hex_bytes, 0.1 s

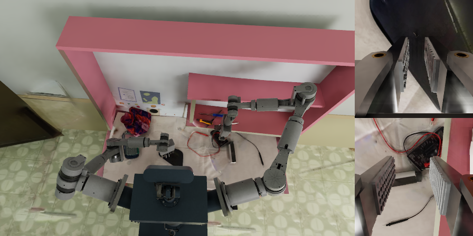R 265 1198 523, 3 99 12, 13 -12 98, 34. L -61 1399 455, 1 100 -1, 91 0 41, 15. Camera 1438, 0 89 47, 100 0 0

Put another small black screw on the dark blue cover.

8008008008008008008E09047E67FD80A7EF87ECAB
